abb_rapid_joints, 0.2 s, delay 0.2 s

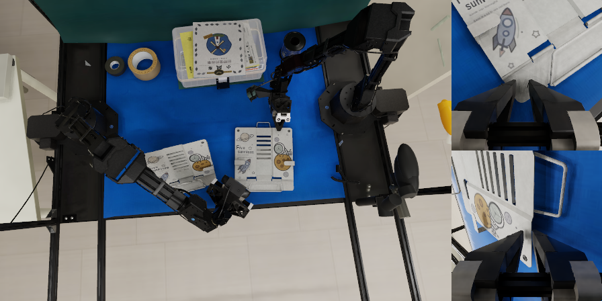R joints -20 13 49 53 58 -57, -51 -208 23, -70 6 -71, 71 -6 -71, 8. L joints -41 54 -31 48 73 -110, -250 -48 19, 53 -47 -70, -63 -77 3, 12. Camera -318 -2 941, 21 -1 -98, -8 -100 0
T_ROB_R: MoveAbsJ [-20.1,12.8,48.9,53.4,58.1,-57.5], vmax, fine, tool0;
T_ROB_R: g_MoveTo 8.3;
T_ROB_L: MoveAbsJ [-40.5,54.0,-30.5,47.6,73.4,-109.6], vmax, fine, tool0;
T_ROB_L: g_MoveTo 12.5;

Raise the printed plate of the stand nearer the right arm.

T_ROB_R: MoveAbsJ [-17.2,-0.1,48.1,47.5,63.3,-43.0], vmax, fine, tool0;
T_ROB_R: g_MoveTo 0.0;
T_ROB_L: MoveAbsJ [-40.6,55.3,-30.5,47.7,73.6,-109.6], vmax, fine, tool0;
T_ROB_L: g_MoveTo 12.4;
